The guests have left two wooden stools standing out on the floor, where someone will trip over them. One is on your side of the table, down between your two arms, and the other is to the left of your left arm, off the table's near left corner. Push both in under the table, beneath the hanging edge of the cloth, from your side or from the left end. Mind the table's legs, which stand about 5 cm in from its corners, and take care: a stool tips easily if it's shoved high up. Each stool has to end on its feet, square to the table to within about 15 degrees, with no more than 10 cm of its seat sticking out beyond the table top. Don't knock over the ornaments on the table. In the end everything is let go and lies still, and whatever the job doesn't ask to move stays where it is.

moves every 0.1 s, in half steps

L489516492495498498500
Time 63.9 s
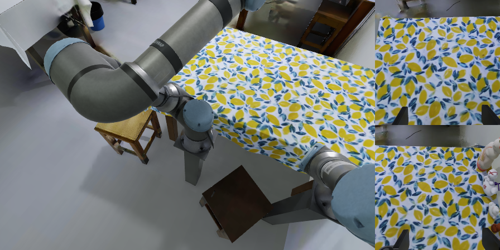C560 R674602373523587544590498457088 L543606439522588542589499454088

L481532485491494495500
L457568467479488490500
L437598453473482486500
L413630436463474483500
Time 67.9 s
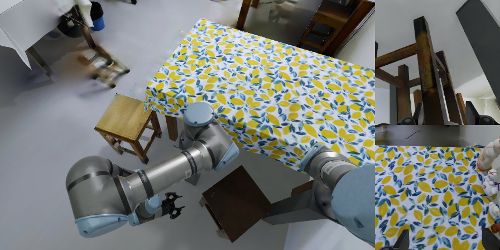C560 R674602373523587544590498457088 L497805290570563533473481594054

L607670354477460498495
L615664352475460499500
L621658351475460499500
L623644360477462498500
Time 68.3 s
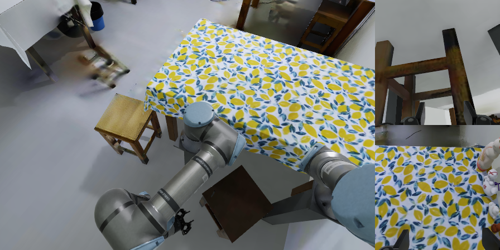C560 R674602373523587544590498457088 L510824273564567538457491590050

L623634370477464498500
L607612401481472498500
L588594430486478498500
L562564458492486497500
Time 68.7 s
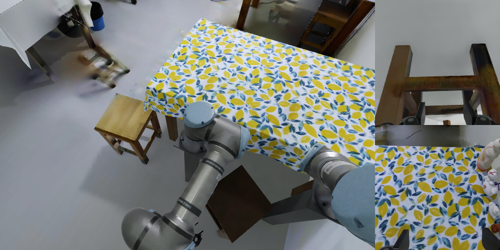C560 R674602373523587544590498457088 L521837260560569540447498585050

L539540479495492498500
L522522489
L512512497
L506506499
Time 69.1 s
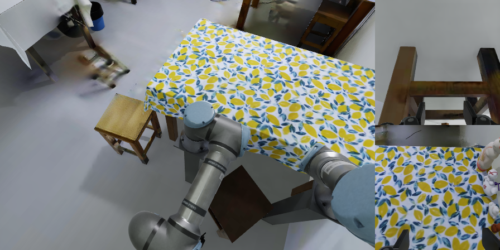C560 R674602373523587544590498457088 L526842258559570540444500583050

L504504498
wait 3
L508516498
L514532497
L526554498
L536570500
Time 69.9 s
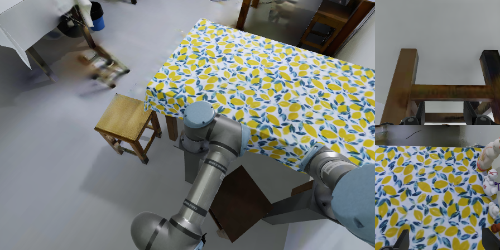C560 R674602373523587544590498457088 L528846257559570540444500583050

L548582507
L560588513
L570584524500498500500
L578578531
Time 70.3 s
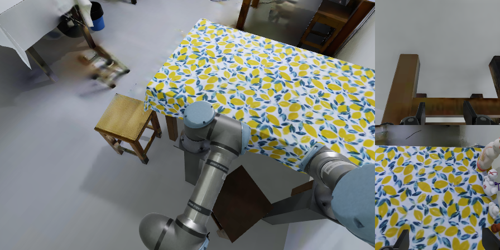C560 R674602373523587544590498457088 L534856259559570541444500583050

L577564538
L576550541
L567536541
L561524537
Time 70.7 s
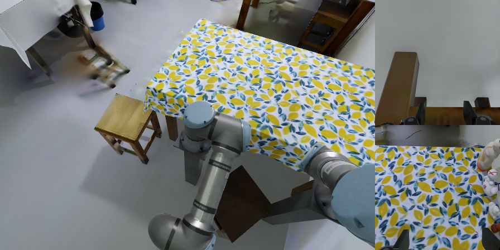C560 R674602373523587544590498457088 L543862263559570541443500582050

L549514532
L537508526
L532504524
L527502523
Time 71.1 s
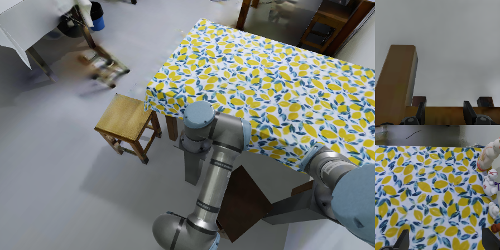C560 R674602373523587544590498457088 L548864266559570541443500582050

L522500523
L521500525
L519500524
L517500525
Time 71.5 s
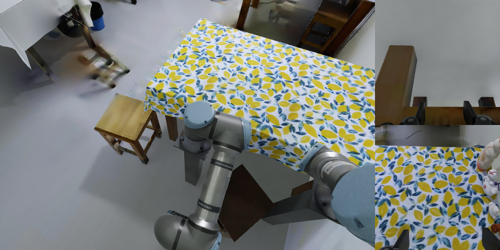C560 R674602373523587544590498457088 L550864268559570540443500582050

L517500525
L518500527
L519500529
L521500530504498498500
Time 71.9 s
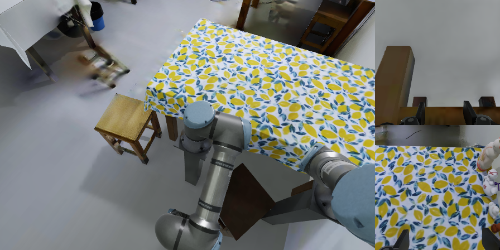C560 R674602373523587544590498457088 L552864270559570540443500582050

L522500531
L522498531
L523498533
L523498533503500496500
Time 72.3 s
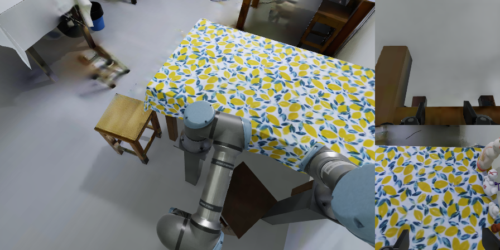C560 R674602373523587544590498457088 L554864273559569541442500582050

L523498533
L521500534
L523500533
L521500534503498496500
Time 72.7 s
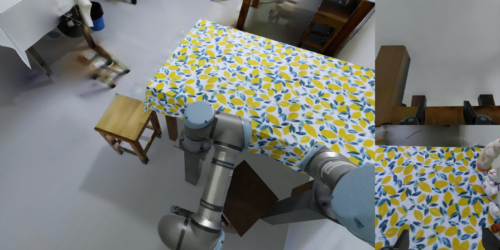C560 R674602373523587544590498457088 L556864276560569542443500582050

L523500533
L523498533
L523498533
L523498533503500496500
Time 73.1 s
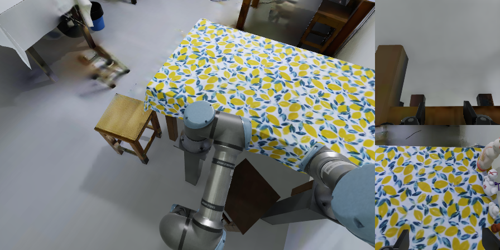C560 R674602373523587544590498457088 L559864279560568542442501581050

L523498533
L523500533
L523500533504498498500
L523500533
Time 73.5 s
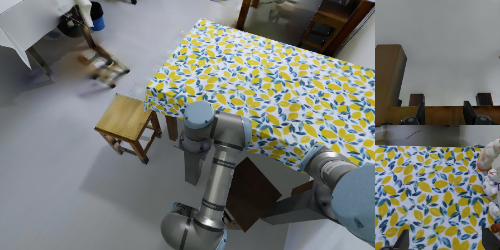C560 R674602373523587544590498457088 L561864282561567543442501582050

L523500533504498498500
L523498533
L523498533503498496500
L523498533
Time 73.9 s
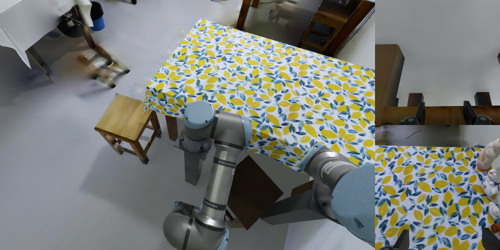C560 R674602373523587544590498457088 L564864286561566544441500581050

L523498533
L523498533503498496500
L523500533
L523500533
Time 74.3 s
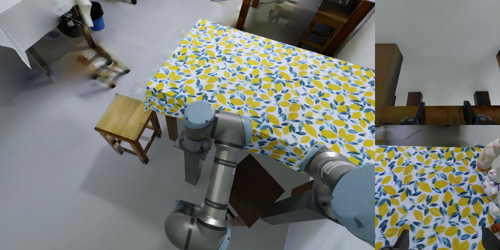C560 R674602373523587544590498457088 L566864289561565544441501581050

L525500532
L524498531504498498500
L524498531
L524498531503498496500
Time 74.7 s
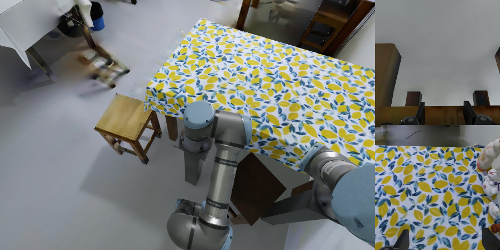C560 R674602373523587544590498457088 L569864292561565545440500580050

L524498531
L524498531503498496500
L524498531
L524498531504498498500
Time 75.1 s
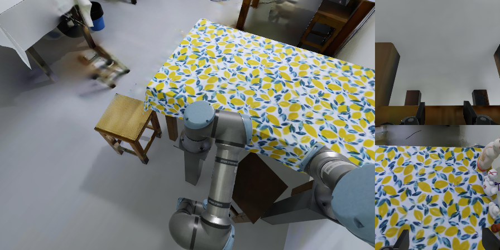C560 R674602373523587544590498457088 L571864294562564546440501580050

L524498531
L524500531504498498500
L524500531
L523500529503498496500
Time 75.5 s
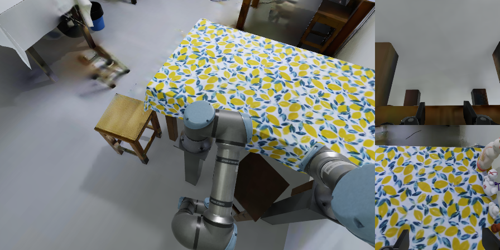C560 R674602373523587544590498457088 L574864297562563547439500579050

L518498522
L512498516
L508498512
L504498509
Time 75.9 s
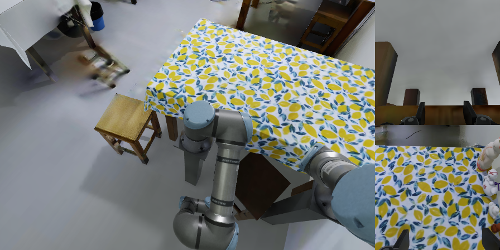C560 R674602373523587544590498457088 L576864299562562548439501579050

L504498507
L504500507
L503500505
L501500506
L501500506
L500500504
L500500504
L500500504
L500500504
L500498504
L500498504
L500498504
L500498504
L506500499503498501520
L510500493503498501520
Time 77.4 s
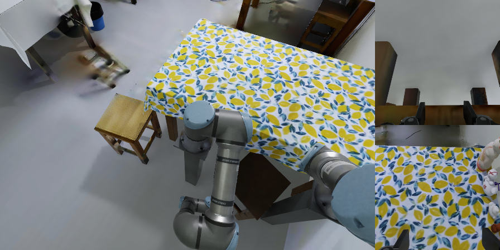C560 R674602373523587544590498457088 L576863300562562548439500579050

L518502482501498502535
L523504471500500500535
L528506466498500501523
L530506465498500501515
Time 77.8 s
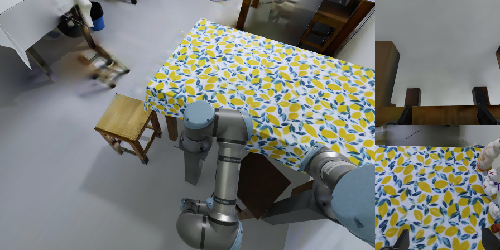C560 R674602373523587544590498457088 L579864298562562549438499579083

L529506477498500501505
L529504486498498501500
L526502494499496498500
L525500501
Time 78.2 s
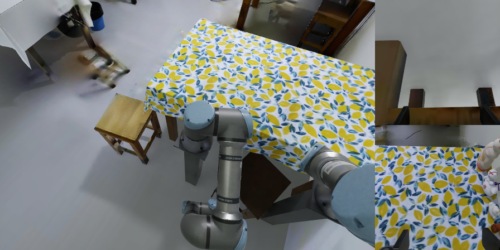C560 R674602373523587544590498457088 L582864297561562549438500578085

L526500507499494498500
L526500512501494497500
L528500515502494499500
L527500518502492499500
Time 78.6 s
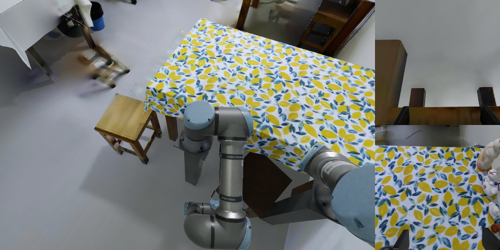C560 R674602373523587544590498457088 L584864297561562550436500577086

L528500520502492499500
L528500522502492499500
L529500523501492497500
L529500523501492497500
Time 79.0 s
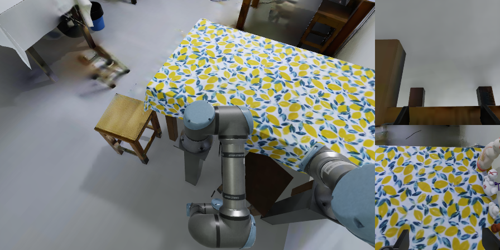C560 R674602373523587544590498457088 L588864300559561553433500574086

L529500523501492497500
L528500526503492496500
L528502524504492498500
L528502526504492498500
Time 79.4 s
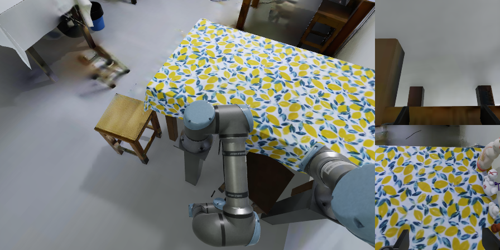C560 R674602373523587544590498457088 L591864303558560555431500572086

L528502526502494499500
L528500526502494499500
L527500527501494497500
L526500525501492497500
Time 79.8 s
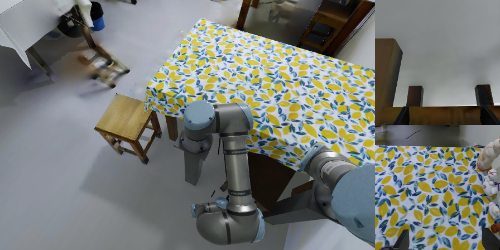C560 R674602373523587544590498457088 L595864306557559557429500570086

L526500525501492497500
L527502527504492498500
L527502527504492498500
L527502527504492498500
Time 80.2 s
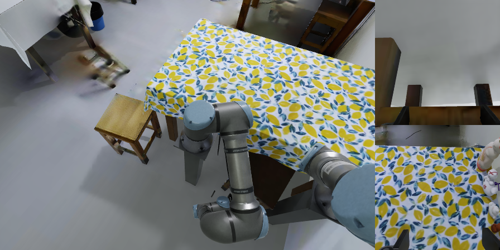C560 R674602373523587544590498457088 L598864309555558560426500568086

L525500528504494498500
L525500528502494499500
L525500528502494499500
L525500528501494497500
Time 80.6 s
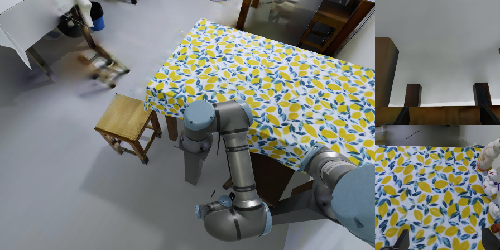C560 R674602373523587544590498457088 L601864312554557562425500566086

L525500528501494497500
L525500528503492496500
L523502529504492498500
L523502529504492498500
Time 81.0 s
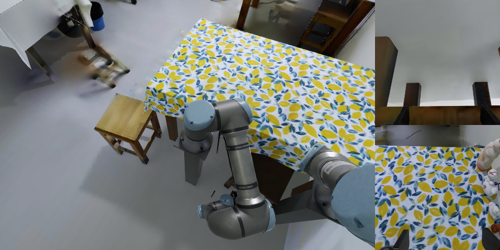C560 R674602373523587544590498457088 L603864315553556564423500564086

L523502529502494499500
L523500529502494499500
L523500529502494499500
L523500529502494499500
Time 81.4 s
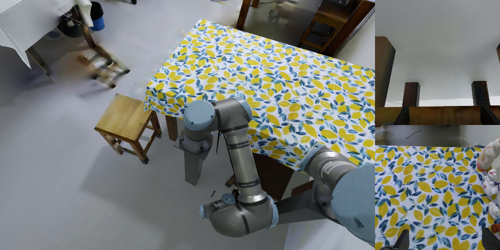C560 R674602373523587544590498457088 L606864318551555566421500562086

L523500529503494496500
L521500530504494498500
L521502530504494498500
L521502530502494499500
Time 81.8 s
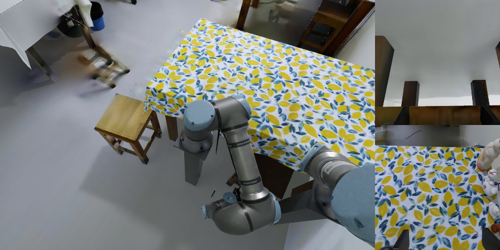C560 R674602373523587544590498457088 L609864322550554568420500559086

L521502530502494499500
L521500530502494499500
L521500530501494497500
L500500500500500500500
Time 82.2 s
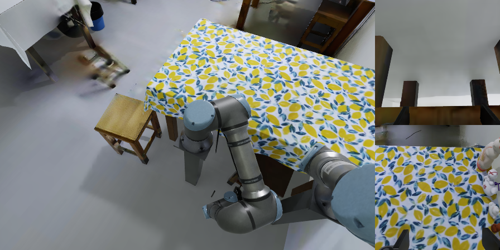C560 R674602373523587544590498457088 L610864324549554569419500558086

hold
L496500495
L495500494
L497500495
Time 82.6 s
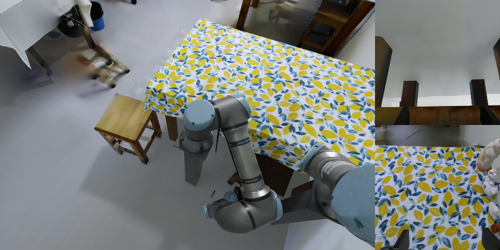C560 R674602373523587544590498457088 L610864324549554569419500558086

L498500496
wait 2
L504500500
L506500504
L510500506500498500500
L514500511
L516500514
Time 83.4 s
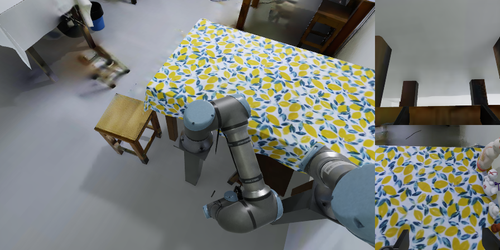C560 R674602373523587544590498457088 L610864325549554569419499558086

L518500518500496500500
L519500520
L520502522499496498500
L520502523499494498500
